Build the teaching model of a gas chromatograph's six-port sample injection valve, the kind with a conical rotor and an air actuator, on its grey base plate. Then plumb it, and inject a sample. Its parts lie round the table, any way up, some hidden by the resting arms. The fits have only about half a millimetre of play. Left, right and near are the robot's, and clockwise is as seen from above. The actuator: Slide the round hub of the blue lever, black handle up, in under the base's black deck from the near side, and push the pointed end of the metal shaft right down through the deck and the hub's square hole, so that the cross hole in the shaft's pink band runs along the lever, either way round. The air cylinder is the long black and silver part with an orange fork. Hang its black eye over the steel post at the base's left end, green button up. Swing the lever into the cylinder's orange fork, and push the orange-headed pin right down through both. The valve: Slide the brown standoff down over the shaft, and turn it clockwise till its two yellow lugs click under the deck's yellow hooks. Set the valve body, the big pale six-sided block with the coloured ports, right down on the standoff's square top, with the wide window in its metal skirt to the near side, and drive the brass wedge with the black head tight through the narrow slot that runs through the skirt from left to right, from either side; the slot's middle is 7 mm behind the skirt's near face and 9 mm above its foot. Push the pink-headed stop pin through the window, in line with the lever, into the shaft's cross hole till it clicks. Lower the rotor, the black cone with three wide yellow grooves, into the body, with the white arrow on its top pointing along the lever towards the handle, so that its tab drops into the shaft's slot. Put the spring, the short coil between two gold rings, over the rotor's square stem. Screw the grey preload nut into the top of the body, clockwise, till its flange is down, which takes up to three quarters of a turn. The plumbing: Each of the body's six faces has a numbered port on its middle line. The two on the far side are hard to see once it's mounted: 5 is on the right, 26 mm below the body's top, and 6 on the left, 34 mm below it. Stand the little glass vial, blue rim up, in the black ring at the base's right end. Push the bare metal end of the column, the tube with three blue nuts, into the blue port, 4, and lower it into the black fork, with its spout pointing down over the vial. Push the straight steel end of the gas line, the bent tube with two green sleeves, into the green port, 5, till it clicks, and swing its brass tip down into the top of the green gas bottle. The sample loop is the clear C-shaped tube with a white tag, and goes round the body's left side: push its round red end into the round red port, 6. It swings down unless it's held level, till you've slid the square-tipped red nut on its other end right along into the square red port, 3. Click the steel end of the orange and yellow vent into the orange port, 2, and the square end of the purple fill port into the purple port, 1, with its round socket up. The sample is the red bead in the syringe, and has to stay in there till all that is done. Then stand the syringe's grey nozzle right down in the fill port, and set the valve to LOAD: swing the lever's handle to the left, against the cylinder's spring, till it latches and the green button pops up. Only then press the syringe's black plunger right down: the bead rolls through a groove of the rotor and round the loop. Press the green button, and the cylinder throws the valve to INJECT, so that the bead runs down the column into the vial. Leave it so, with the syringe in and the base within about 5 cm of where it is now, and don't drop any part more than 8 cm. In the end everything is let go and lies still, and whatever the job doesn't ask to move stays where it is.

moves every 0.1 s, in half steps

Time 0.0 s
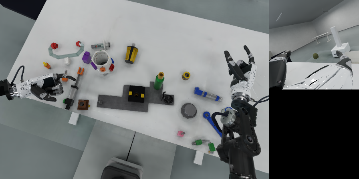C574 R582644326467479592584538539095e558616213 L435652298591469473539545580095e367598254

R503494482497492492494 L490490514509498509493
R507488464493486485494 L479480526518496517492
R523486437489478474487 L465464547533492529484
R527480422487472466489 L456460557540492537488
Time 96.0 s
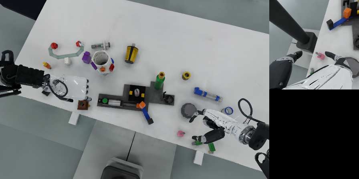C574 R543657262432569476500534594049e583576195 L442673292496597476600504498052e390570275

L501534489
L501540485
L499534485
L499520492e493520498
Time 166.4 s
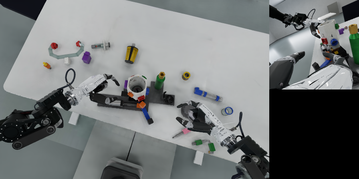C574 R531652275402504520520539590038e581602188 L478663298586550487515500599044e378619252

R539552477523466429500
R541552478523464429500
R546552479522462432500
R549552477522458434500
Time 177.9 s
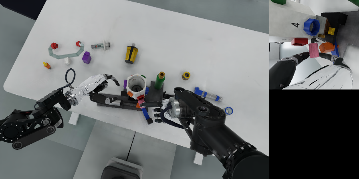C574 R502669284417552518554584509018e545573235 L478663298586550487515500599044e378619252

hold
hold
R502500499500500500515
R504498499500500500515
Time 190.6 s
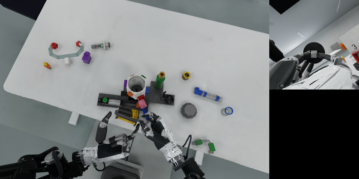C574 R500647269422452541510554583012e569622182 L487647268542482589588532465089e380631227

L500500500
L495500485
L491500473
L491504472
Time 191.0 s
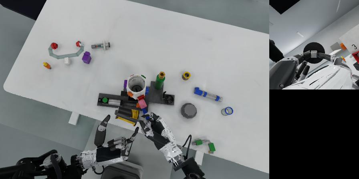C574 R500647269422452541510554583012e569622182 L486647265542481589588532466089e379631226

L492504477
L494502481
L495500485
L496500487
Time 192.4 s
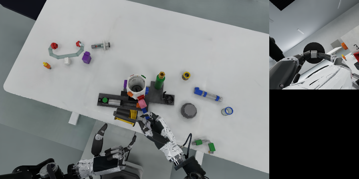C574 R499645269418456537510552585012e571619184 L484648259542481589588532466089e378630222

R501452529519478456493
R502440537523472444493
R505430547529468436493
R503430547530466431493
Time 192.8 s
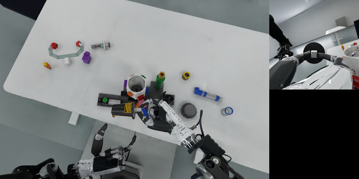C574 R498636276401490512508535593012e577606194 L484648259542481589588532465089e378630222

R502432550531464429493
R500436551533462428493
R499446553532464430493
R494448551532464432493
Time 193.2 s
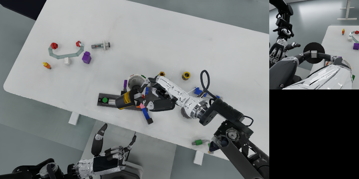C574 R499627284406534491496517599012e578591206 L484648259542481589588532465089e378630222

R491456549532462430493
R491458549532462430493
R489466548530464431493
R486474547529464434493
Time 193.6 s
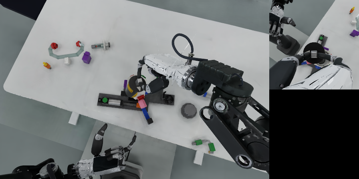C574 R498622294446582481471503596012e567575221 L484648259542481589588532465089e378630222

R485484539523468444493
R485488530520474453493
R489510516513486475493
R492528507506494492493
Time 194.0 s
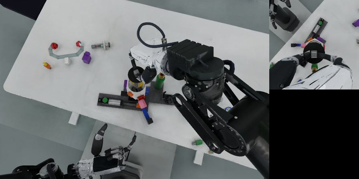C574 R497622299473595485458502591012e558568227 L484648259542481589588532465089e378630222

R500526500
R497510499
hold
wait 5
R500504500501502502493
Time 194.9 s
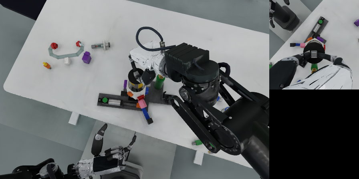C574 R496624299473595486458502591012e558570228 L484648259542481589588532465089e378630222

R498508501501502504493
R499514498
R502514499
R502510499
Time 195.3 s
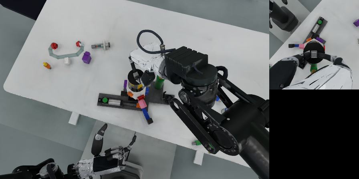C574 R496627299471595486459501591012e558571228 L484648259542481589588532465089e378630222

R500510500
R500514500
R499514498
R499512498
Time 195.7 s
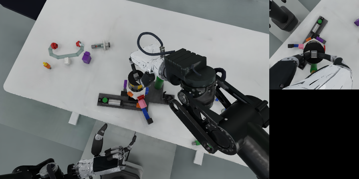C574 R496629299471595486459501591012e558572228 L484648259542481589588532465090e378630222

R499514498
R499514498
R499514498
R499514498
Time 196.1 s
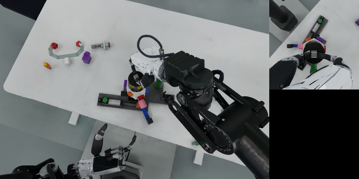C574 R496631299471595486459501591012e558573228 L484648259542481589588532465090e378630222

R499514498
R499514498
R500514500
R500514500
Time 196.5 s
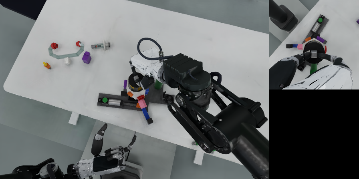C574 R496634299471595486459501591012e558575228 L484648259542481589588532465090e378630222

R500514500
R499514498
R499512498
R499514498
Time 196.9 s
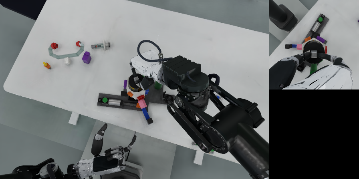C574 R496637299471595486459501591012e558576228 L484648259542481589588532465090e378630222

R499516498
R499514498
R500512500
R500514500
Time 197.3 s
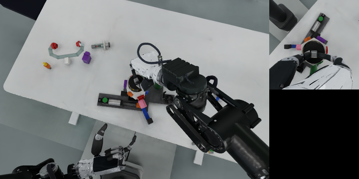C574 R496639299471595486459501591012e558578229 L484648259542481589588532465090e378630222

R502514499
R499514498
R500514500
R500512500
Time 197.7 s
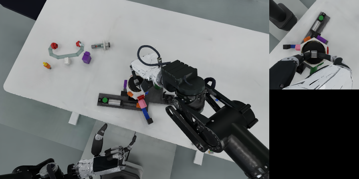C574 R496642299471595486459501591012e558579229 L484648259542481589588532465090e378630222

R500512500
R499514498
R501514497
R502512499
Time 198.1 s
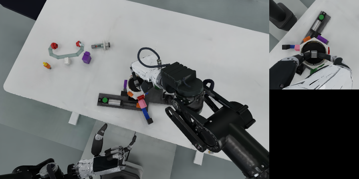C574 R496644299471595486459501591012e558580229 L484648259542481589588532465090e378630222

R500512500
R500510500
R502508499
R501510497
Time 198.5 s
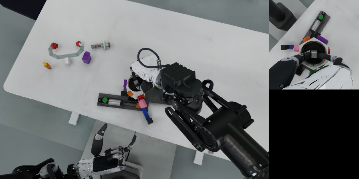C574 R496645299471595487459500591012e557581229 L484648259542481589588532465090e378630222

R500500500
R500500500500500500493
hold
hold
R500502500500506500493
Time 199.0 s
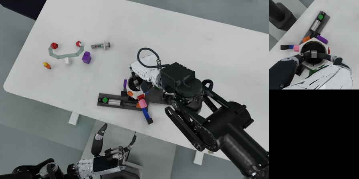C574 R496645300471595487459500591012e557581229 L484648259542481589588532465090e378630222

R500502500500512500493
R501502497500514500493
R500498500501514502493
R502500499501512502493
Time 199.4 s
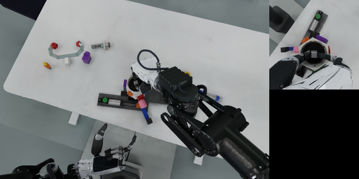C574 R496646299470595490468500595012e558582229 L484648259542481589588532465090e378630222

R502504499500510500493
R502504499500498500493
R501504497500486500493
R501502497500482500493
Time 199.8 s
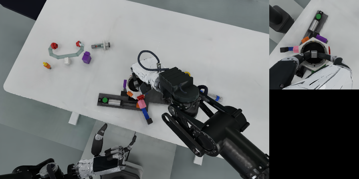C574 R496646299470595489464499593012e558582228 L484648259542481589588532465090e378630222

R502502499499482498493
R502502499499482498493
R502502499499482498493
R502502499500482500493
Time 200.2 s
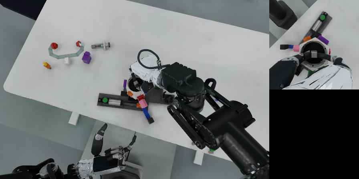C574 R496646299471595485452499588012e557581229 L484648259542481589588532465090e378630222

R502502499500482500493
R502502499499488498493
hold
R499502498499508498493
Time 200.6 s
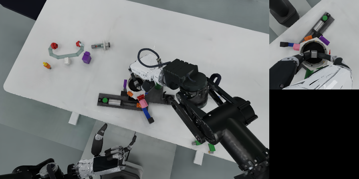C574 R496646299472595484447499585012e556581230 L484648259542481589588532465090e378630222

R501502497499516498493
R501502497498518501493
R501502497498518501493
R501502497500510500493
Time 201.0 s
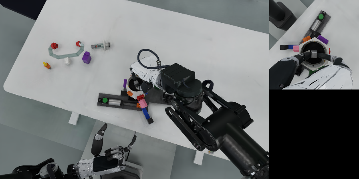C574 R496646299471595487458500591012e557581229 L484648259542481589588532465090e378630222

R501502497
hold
hold
R500500500
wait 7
R500502500
R500504500
R500508500
R499510498
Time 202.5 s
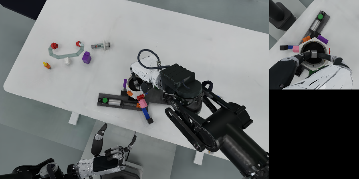C574 R496646300470595487458499591012e557582229 L484648259542481589588532465090e378630222

R500500500
hold
R500498500
hold
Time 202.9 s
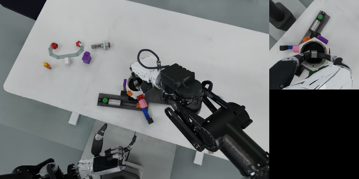C574 R496646300470595487458499591012e557582229 L484648259542481589588532465090e378630222

hold
hold
R500500500500500500514
R500500500501500502511
R500500500501500502507
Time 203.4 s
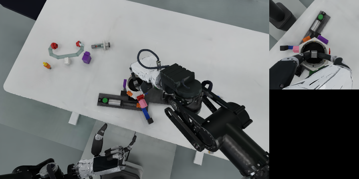C574 R496646299470595487458500591013e557582229 L484648259542481589588532465090e378630222

hold
hold
hold
R501496502500500500515
R503494501500500500515
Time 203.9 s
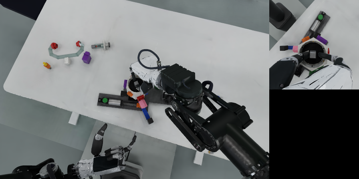C574 R496646299470595487458499591020e558582229 L484648259542481589588532465090e378630222

R503494501502500499509
R501496502
R501478502
R503458503
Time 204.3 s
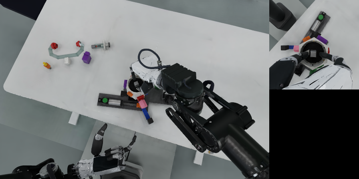C574 R496645299470595487458500591023e558581229 L484648259542481589588532465090e378630222

R504444505
R504444505
R503464503
R501486504
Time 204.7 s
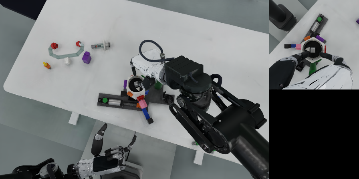C574 R497636300470595488458499591023e559576228 L484648259542481589588532465090e378630222

hold
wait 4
R516502505499510504500
R535506510501522508500
R564518517502536512500
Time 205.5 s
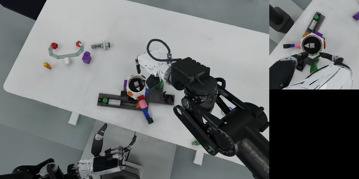C574 R501636302465594492469496595023e562578226 L484648259542481589588532465090e378630222

R580524518501546516500
R604536522501558521524
R618544524502564525524
R621560523500566525513
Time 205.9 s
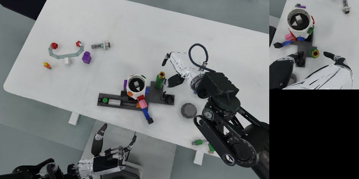C574 R522642308452587512511492599043e569586218 L484648259542481589588532465090e378630222

R617570522500566525505
R603586518501560521500
R592596516500552519500
R567600511499540517500
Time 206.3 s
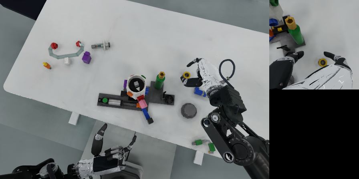C574 R543658313449579535550495586043e570597215 L484648259542481589588532465090e378630222

R554598510498534513500
R540586506499528511500
R531574504499522509500
R522556503498516507500
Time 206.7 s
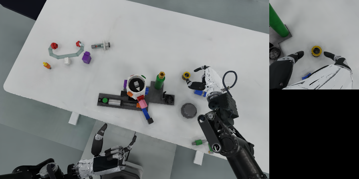C574 R552673315451575544566499575043e564607216 L484648259542481589588532465090e378630222

R516542503500512506500
R507522502501506504500
R499512498
hold
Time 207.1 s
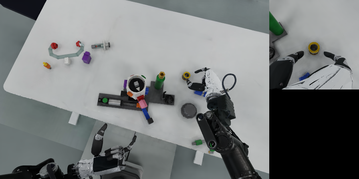C574 R553677315451574546569500573043e561610216 L484648259542481589588532465090e378630222

hold
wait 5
R492512509
R485524518
R476528516
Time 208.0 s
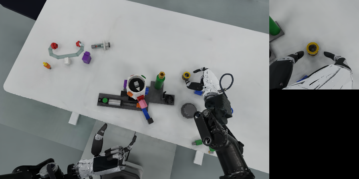C574 R552681317452574547569500572043e557612219 L484648259542481589588532465090e378630222

R475524515
R484514509
R489502506
R495498504500500500483
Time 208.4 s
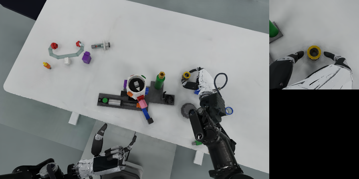C574 R550683318451574546569500572043e552613221 L484648259542481589588532465090e378630222

R497500505500500500483
R497500503500500500463
R497498503500500500471
R499498503500500500479
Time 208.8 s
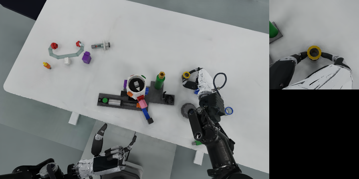C574 R550684319452574546569500572026e551613221 L484648259542481589588532465090e378630222

R501498502500500500479
R499498503500500500479
R499478503
R500458500
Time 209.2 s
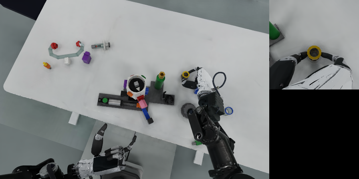C574 R548681319451574546569501572026e552612221 L484648259542481589588532465090e378630222

R507450502
R511456501
R507474502
R507490502
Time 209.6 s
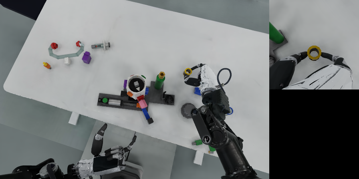C574 R549675319451574546569500572026e558609220 L484648259542481589588532465090e378630222

hold
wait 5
R496480489500492500490
R492458477500484500490
R489428466500474500490
